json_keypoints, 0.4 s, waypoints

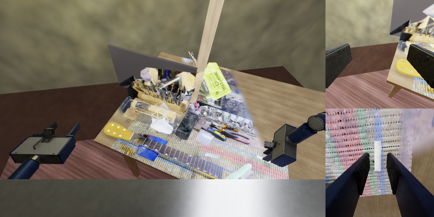R 384 -502 37, 1 0 -100, 88 -48 1, 26. L 444 393 210, 92 0 -38, -1 -100 -2, 86. Base. Camera 116 -1 761, 61 0 -79, 0 -100 0
{"right": {"points": [382.4, -501.4, 157.2, 363.7, -490.8, 37.0, 403.9, -512.6, 37.5]}, "left": {"points": [333.0, 393.2, 256.2, 443.2, 339.6, 209.2, 444.7, 445.6, 211.5]}, "base": [0.0, 0.0, 0.000]}

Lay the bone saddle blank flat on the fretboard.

{"right": {"points": [381.4, -502.9, 134.1, 363.2, -492.6, 13.8, 402.3, -513.9, 14.3]}, "left": {"points": [333.0, 393.4, 256.2, 443.1, 339.7, 209.3, 444.7, 445.7, 211.5]}}
